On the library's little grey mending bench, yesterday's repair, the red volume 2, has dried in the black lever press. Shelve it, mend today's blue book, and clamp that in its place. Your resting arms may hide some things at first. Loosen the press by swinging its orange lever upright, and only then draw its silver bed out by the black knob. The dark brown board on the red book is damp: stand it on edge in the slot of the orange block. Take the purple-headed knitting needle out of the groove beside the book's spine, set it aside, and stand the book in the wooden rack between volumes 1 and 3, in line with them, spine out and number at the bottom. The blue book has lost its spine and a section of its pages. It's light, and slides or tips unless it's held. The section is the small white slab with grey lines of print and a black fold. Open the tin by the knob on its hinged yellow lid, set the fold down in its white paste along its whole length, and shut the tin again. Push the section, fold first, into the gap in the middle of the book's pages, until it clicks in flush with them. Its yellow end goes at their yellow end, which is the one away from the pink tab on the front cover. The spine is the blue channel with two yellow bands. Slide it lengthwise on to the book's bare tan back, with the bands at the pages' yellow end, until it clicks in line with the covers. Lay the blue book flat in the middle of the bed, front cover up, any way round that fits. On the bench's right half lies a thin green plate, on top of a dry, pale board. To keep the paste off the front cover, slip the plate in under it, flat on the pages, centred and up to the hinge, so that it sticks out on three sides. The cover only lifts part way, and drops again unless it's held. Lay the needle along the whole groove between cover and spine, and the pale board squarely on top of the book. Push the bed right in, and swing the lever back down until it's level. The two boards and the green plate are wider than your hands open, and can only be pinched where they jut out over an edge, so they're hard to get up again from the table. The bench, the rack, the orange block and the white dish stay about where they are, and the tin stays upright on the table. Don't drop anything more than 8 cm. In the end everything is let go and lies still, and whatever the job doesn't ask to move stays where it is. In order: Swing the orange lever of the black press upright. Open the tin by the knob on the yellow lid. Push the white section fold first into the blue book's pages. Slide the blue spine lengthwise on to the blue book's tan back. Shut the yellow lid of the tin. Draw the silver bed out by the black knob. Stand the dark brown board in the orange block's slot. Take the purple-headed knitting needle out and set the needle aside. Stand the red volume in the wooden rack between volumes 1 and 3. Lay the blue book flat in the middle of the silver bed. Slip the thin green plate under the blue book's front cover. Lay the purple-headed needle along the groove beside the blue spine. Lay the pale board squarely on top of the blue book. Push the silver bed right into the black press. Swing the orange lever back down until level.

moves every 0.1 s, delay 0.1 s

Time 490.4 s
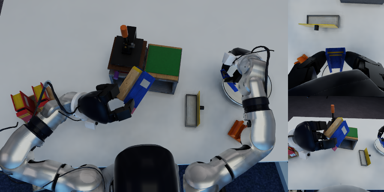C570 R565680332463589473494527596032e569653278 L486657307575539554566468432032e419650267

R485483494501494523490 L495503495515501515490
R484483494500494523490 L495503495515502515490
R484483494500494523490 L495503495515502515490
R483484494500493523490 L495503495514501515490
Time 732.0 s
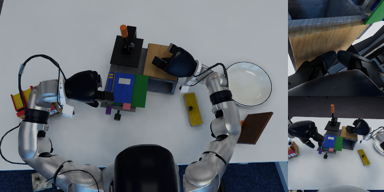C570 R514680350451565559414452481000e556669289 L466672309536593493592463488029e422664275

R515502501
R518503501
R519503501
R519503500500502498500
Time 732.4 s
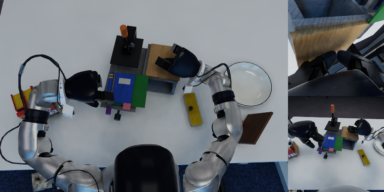C570 R517680350450564558415452480000e557668289 L466672309536593493592463488029e422664275

R519502500500502498500
R517502500499502498500
R514503501498502498500
R512503501498503498500
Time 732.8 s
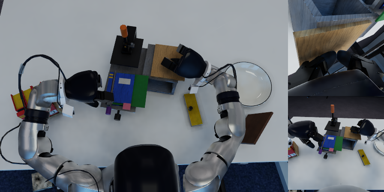C570 R521680349450564559415452479000e558667288 L466672309536593493592463488029e422664275

R511503501499503498500
R509503502499503499500
R507502502
R506491502
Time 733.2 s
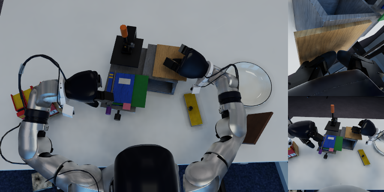C570 R523680349451564559414452480000e559667288 L466672309536593493592463488029e422664275

R505480501
R505481501
R501483501
R501488502502500502500
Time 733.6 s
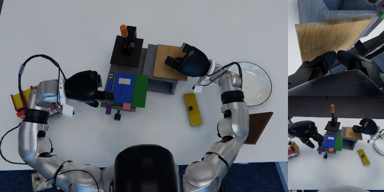C570 R524678349454568558412455483000e560665288 L466672309536593493592463488029e422664275

R501488502502500502500
R502489502
R502492502
R502492502
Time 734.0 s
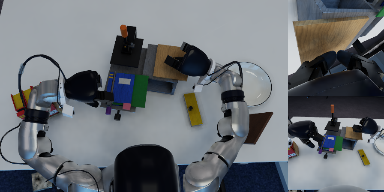C570 R524677349454567558413455482000e560665288 L466672309536593493592463488029e422664275

R502492503
R502492503
R502493502
R501494502
R501493502
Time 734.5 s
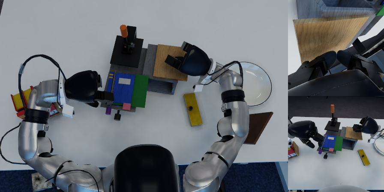C570 R524677349453567558413455482000e560665288 L466672309536593493592463488029e422664275

R501494502
R501494502
R501494502
R501494502
R501494502
R501493502
R501493502
R501494502
R501495502
R502495502
R504489506499505505500
R505483511496508510500
R508475516494511516500
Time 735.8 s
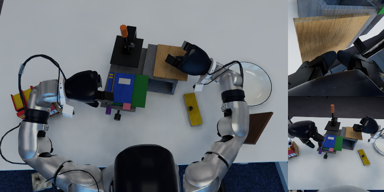C570 R525676350454567558413453485000e559664288 L466672309536593493592463488029e422664275

R511472517493511519500
R514471516493511521500
R515471514493510521500
R515472512493509522500
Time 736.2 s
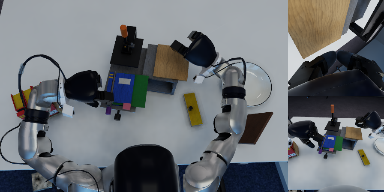C570 R527670355449564558423437501000e557663290 L466672309536593493592463488029e422664275

R515472510494508522500
R516473507494507523514
R516473504494505523507
R516474500495503523507
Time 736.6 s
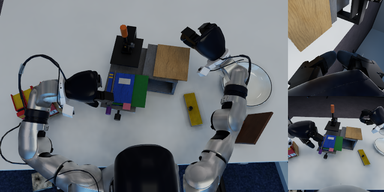C570 R532663358440557557440421516001e555662292 L466672309536593493592463488029e422664275

R515475497496502523507
R515478491497500523510
R515479487498499523510
R515482479500497524514
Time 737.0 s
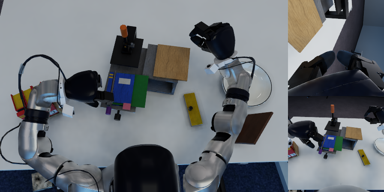C570 R537659357429545554463411526003e557665290 L466672309536593493592463488029e422664275

R514489472502496524513
R510499468505495519518
R505505467508495515515
R503508469510495512512
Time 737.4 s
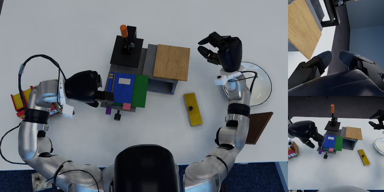C570 R541662348419528551485405528014e562676281 L466672309536593493592463488029e422664275

R500514471511495509509
R497519474512496507507
R496526475511497504506
R495529479510499502506
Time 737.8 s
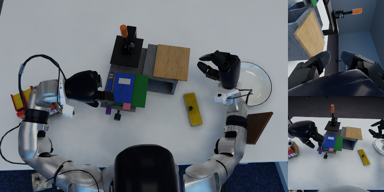C570 R541669339414512549496401517019e562683275 L466672309536593493592463488029e422664275

R494527483509499500505
R494524488508500499505
R497516492505500499505
R496514495503500499505
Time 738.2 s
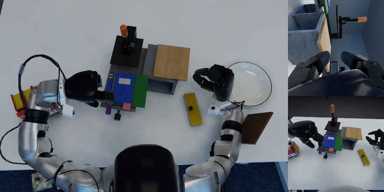C570 R539678334413505550497400506019e560687274 L466672309536593493592463488029e422664275

R496513496503500499505
R495514496503500499505
R496512497503500499505
R496508498502500499505
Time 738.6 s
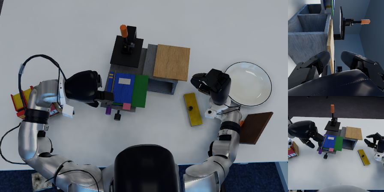C570 R538682332414503551497400501019e559688274 L466672309536593493592463488029e422664275

R495507500501500499505
R494506501501500499505
R492507501501500499505
R493507501501500499505
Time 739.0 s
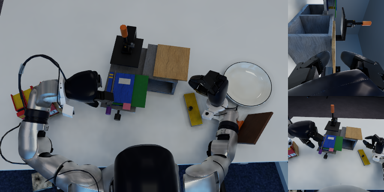C570 R537684332414502551497400499020e558688275 L466672309536593493592463488029e422664275

R495505501
R497503501
R498501500
hold
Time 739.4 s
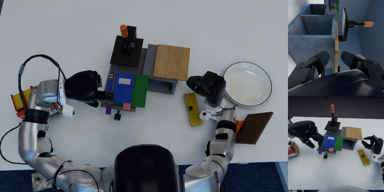C570 R535686332414502551497400498020e557688275 L466672309536593493592463488029e422664275

hold
hold
hold
hold
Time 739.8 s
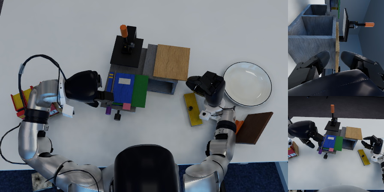C570 R535686332414503551496400499020e557688275 L466672309536593493592463488029e422664275

hold
hold
hold
R496500504
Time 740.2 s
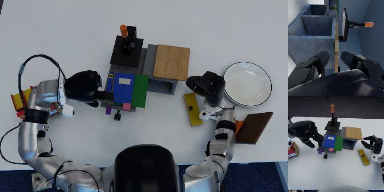C570 R535686332414502551497400498020e557688275 L466672309536593493592463488029e422664275

R492500506
R491500508
R494501506
R495500506
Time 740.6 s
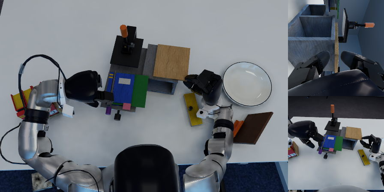C570 R533685334414502551497400498020e556689276 L466672309536593493592463488029e422664275

R494501505
R493501506
R493501505
R494501505
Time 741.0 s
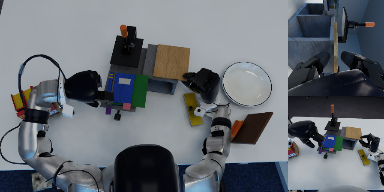C570 R531685336414501551498400498020e554688278 L466672309536593493592463488029e422664275

R496501503
R497501502
R498501501
R498501501
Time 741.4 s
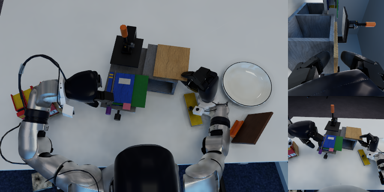C570 R530685336414502551497400498020e554688278 L466672309536593493592463488029e422664275

R498501501
hold
hold
hold
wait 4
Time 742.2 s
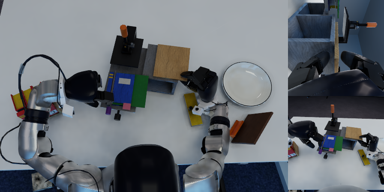C570 R529685336414502551497400499020e554688279 L466672309536593493592463488029e422664275

R500500500500499500478
R500500500500499500478
R500500499500499500487
hold
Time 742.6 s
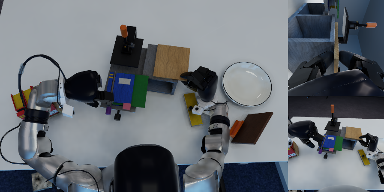C570 R529685337414502551497400498007e553688279 L466672309536593493592463488029e422664275

hold
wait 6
R500497500 L497501497499496493500
R500493500 L494502495499492487500
R501487501 L493500493499489484500
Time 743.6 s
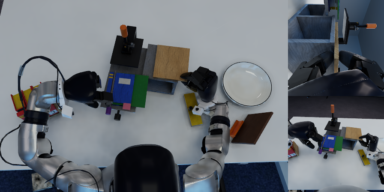C570 R529685336413503550496400499007e554688279 L466673308541591492591458492029e422665273

R502481501 L493495494501488483500
R495475492502498503496 L495494495502489485500
R487470482503495504496 L496493497502490488500
R482466475505492504496 L496492497502490489500
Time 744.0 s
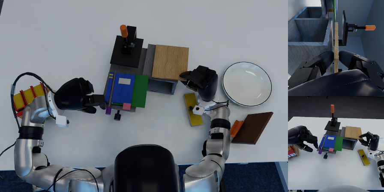C570 R527682334412505548494400501007e554690275 L463673305559581498581441505029e419670264

R488472483505494504496 L497494498502493493500
R487477482504492503496 L497495498502493494500
R483481479502490502496 L497494498502493493500
R477479472502487502496 L496496496501491492500
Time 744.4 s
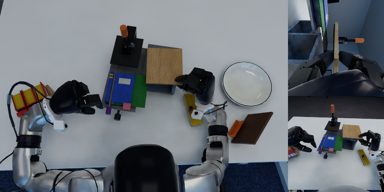C570 R522674327408502539496400497007e554694270 L462672305567574505573433513029e418672258

R482484479502490502496 L498495498502493494500
R479488481502489502496 L499495498502492493500
R474492481501487500496 L498494497502491492500
R470492478500485500496 L497495496501490491500
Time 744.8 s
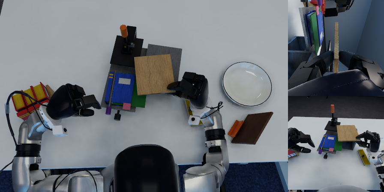C570 R514669319403502526496400494007e554695267 L461670304573567513565426519029e418674252

R466498484498487501496e485508502 L497493497503489491500
R463504491497489502496e478510505 L498493497503488490500
R466506496497492502496 L498494497503489492500
R471506497498494499496 L498493497504487491496
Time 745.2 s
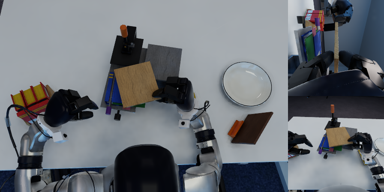C570 R503669313401501510498400496007e549697268 L460669303578558525552419526029e419678245

R474504496498495500496 L498493497504485490500
R483501497499496500496 L499494497505483489500
R491499498 L500494498506483489500
R497499500 L502495499507483490500
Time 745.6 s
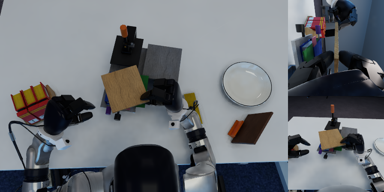C570 R495670312400502504498400497007e545699269 L459666302579544542534411530029e424683237

L503496500508483491500
L505497501509483491500
L506499502510483492500
L510503504511485493500
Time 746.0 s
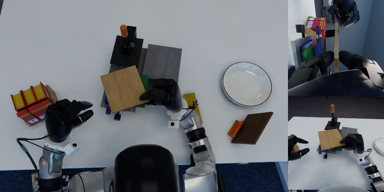C570 R495670312400503504497400497007e545699269 L458664303572527564514404525029e432691233

L513505506513486494500
L515506508513490496500
L516506508511494498500
L514507507508497500500
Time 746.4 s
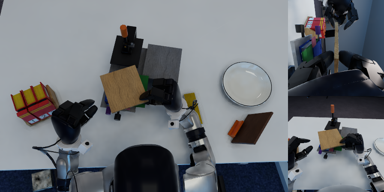C570 R495670312400502504498400497007e545699269 L460664306561509579502401510029e442698234

L512506504505499500500
L511505503504500501500e512506505
L511504503504500500500e511505506
L511504504504500501500
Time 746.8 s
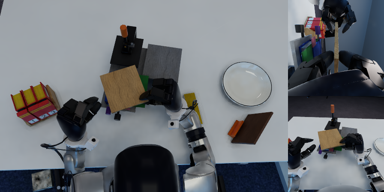C570 R495670312400502504498400497007e545699269 L462665309558503581501400502029e446701237

L512505504503501501500
L510504502
L509502500
L507501498
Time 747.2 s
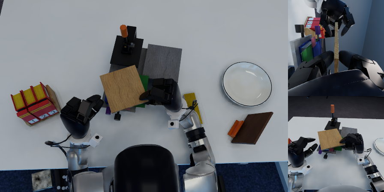C570 R495670312400502504498400497007e545699269 L463666311557501582502400499029e448702239

L507500498
L507500498
L507500498
L506500498
L506500498
L506500497
L506501497
L506501498
L506501498
L506501498
L506500497
L507500497
L506500497
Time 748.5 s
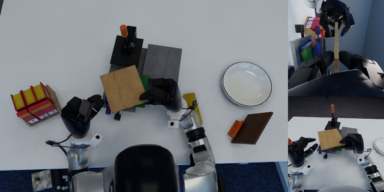C570 R495670312400502504498400497007e545699269 L464666311557500582502400499029e448702240

L505500498
L504500498
L504500498
L504500498
L504500498
L504500498
L503500498
L502500498
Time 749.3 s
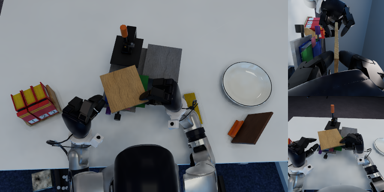C570 R495670312400502504498400497007e545699269 L465666311558500581502400499029e448702240

hold
hold
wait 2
L504500505
L507500509
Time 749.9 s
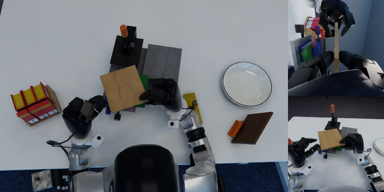C570 R495670312400502504498400497007e545699269 L465666310559500581502400499029e448702240

L508500511
L507502511
L506502509
L505502509
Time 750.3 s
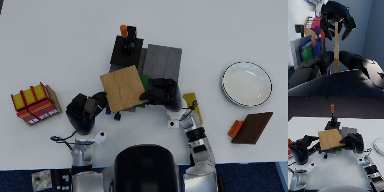C570 R495670312400502504498400497007e545699269 L468666313559499581502400498029e450703243

L505502508
L505502508
L505501507
L503501505499500499473
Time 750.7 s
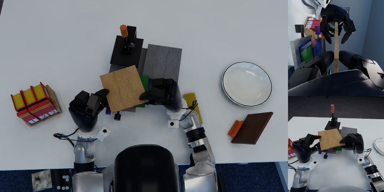C570 R495670312400502504498400497007e545699269 L469666315559500581502400498029e451703245

L502501503499500499473
L501501502500500500483
hold
hold
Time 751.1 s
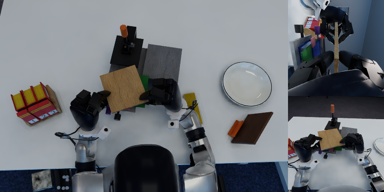C570 R495670312400502504498400497007e545699269 L470666316558500581501400499007e451704245

hold
hold
hold
hold
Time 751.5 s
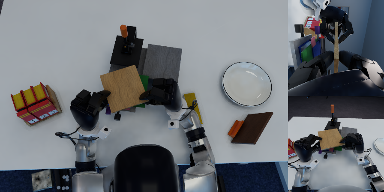C570 R495670312400502504498400497007e545699269 L470666316558500581501400499007e451704246

hold
R500500499500500500523
R500500499500500500523
R507500499500500500517
R514500498500500500513
